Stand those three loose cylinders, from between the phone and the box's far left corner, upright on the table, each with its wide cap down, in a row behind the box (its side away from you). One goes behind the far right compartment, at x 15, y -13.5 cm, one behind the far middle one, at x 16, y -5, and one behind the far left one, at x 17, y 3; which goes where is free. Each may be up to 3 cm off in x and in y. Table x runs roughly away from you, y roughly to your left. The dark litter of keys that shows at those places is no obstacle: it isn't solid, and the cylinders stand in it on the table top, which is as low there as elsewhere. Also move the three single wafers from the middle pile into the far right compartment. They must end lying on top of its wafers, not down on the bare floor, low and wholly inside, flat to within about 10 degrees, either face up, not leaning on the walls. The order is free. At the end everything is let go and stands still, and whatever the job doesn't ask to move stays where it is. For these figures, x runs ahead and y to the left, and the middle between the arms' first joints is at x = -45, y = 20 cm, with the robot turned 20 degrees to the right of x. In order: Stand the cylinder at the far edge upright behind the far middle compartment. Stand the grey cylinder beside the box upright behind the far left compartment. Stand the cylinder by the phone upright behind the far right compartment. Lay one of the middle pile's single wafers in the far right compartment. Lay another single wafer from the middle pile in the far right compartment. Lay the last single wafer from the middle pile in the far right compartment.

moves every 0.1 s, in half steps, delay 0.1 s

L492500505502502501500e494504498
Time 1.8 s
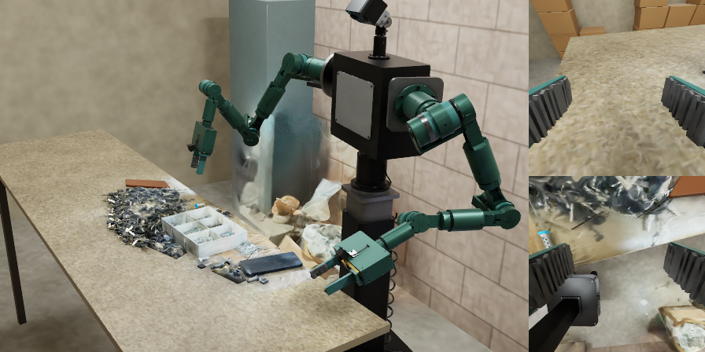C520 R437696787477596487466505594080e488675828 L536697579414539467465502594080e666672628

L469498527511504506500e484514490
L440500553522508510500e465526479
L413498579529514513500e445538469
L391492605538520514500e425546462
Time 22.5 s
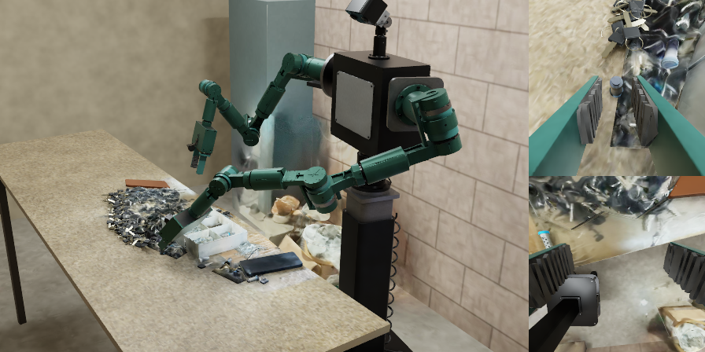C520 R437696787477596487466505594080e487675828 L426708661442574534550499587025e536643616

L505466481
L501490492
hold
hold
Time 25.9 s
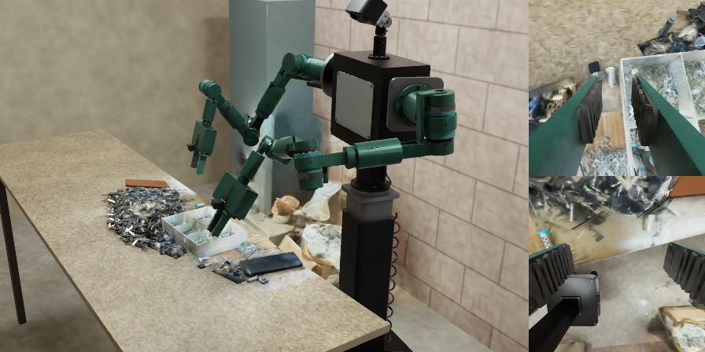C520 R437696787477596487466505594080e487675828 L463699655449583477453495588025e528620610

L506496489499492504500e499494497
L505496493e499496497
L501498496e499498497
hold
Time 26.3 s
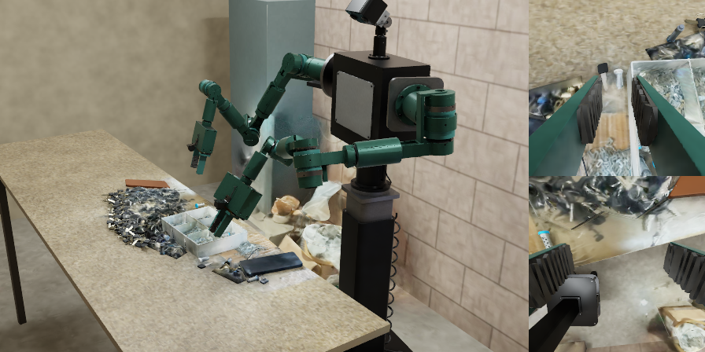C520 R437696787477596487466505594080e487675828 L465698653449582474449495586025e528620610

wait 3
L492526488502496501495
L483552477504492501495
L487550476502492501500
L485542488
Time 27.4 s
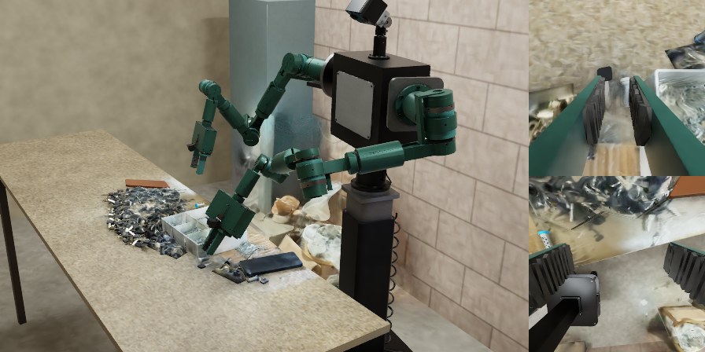C520 R437696787477596487466505594080e487675828 L458711648449581472444493583021e530627612

L488512515
L492510510
L495510507
L499510504
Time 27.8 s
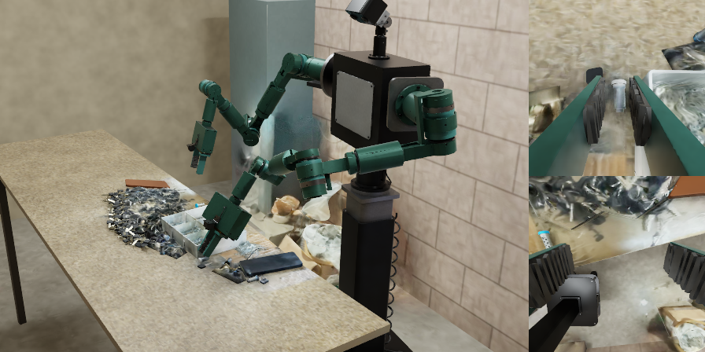C520 R437696787477596487466505594080e487675828 L456713650449581472444493582021e530628616

L501510503
L501510503
L499510502
L499510502
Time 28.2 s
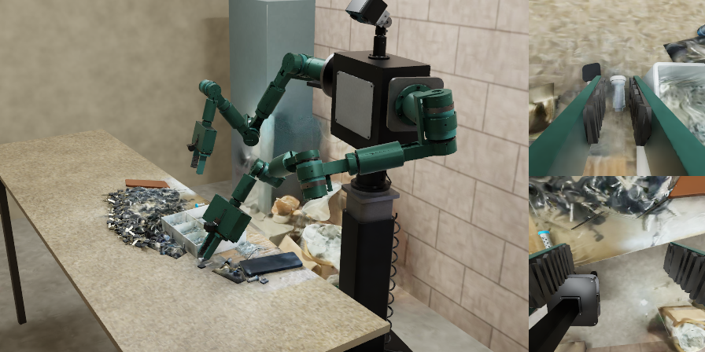C520 R437696787477596487466505594080e487675828 L457715650449581472444494583021e530629616

L501506503
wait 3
L499502502
L499504502
L500504500500500500495
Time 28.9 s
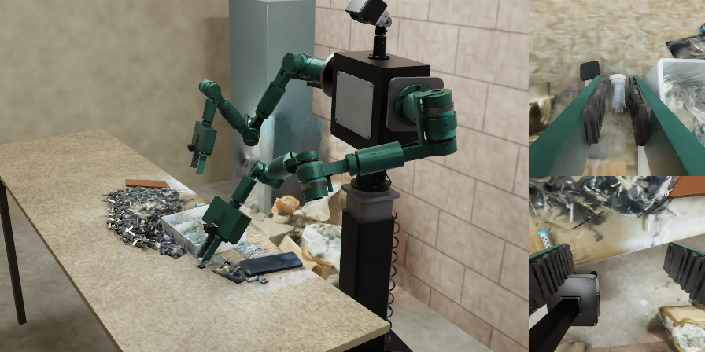C520 R437696787477596487466505594080e487675828 L457716650449581472444494583021e530630617

L500502500500500500495
L500500500500500500491
L500500500500500500492
L500500500500500500493
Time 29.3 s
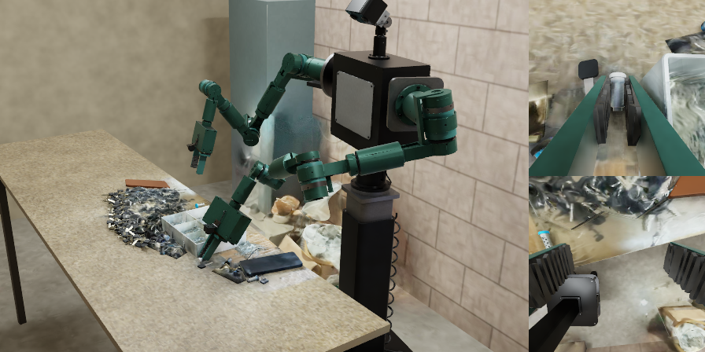C520 R437696787477596487466505594080e487675828 L457717651449581472444493583012e531630617

L500500500500500500494
L500500500500500500494
L500500500500500500505
hold
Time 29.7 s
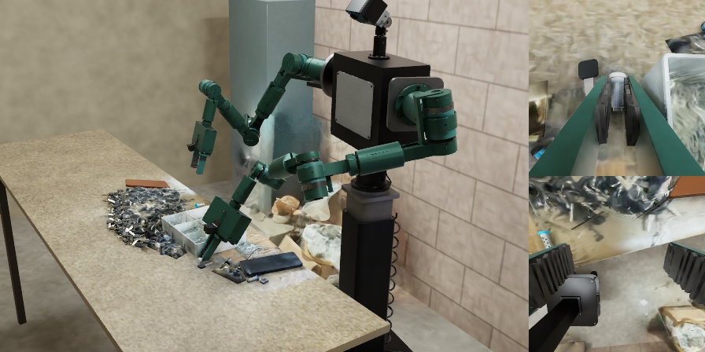C520 R437696787477596487466505594080e487675828 L457717651449581472444493583012e531630616

L509486488
L515472476
L513462477
L507458486
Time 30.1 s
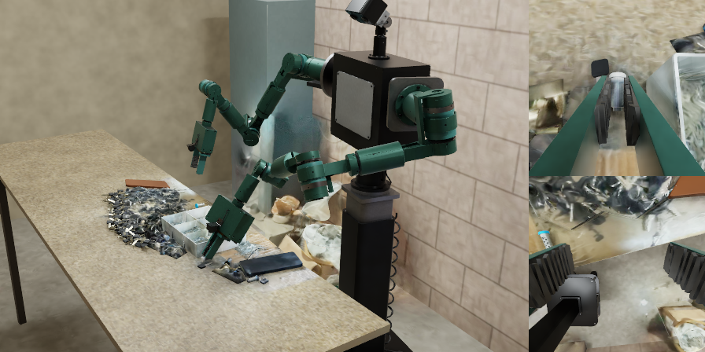C520 R437696787477596487466505594080e487675828 L459714648449582472445494583012e530628613

L503474492478536490500
L500492496455572477500
L499498497448582472500
L498498499448584472500
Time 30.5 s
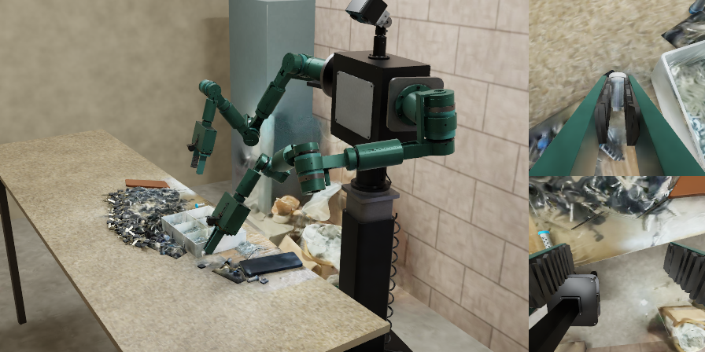C520 R437696787477596487466505594080e487675828 L460709647449581472477518596012e529622611

L497498501448584472500
L497498501448582472500
L499498502448582472500
L500498500448582472500
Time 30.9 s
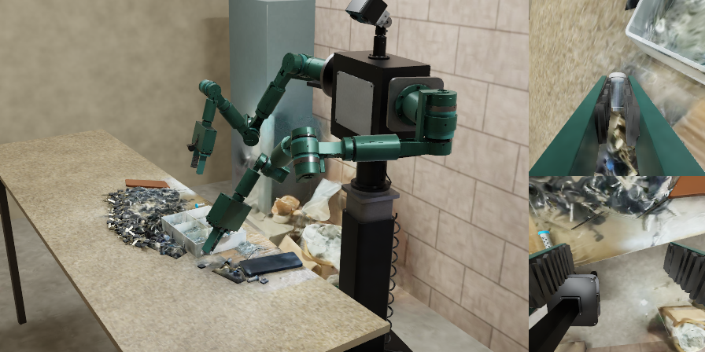C520 R437696787477596487466505594080e487675828 L460709647449581472550554568012e527613615

L498498499450584473500
L498498499450584473500
L498498499448582474500
L499498502448582474500
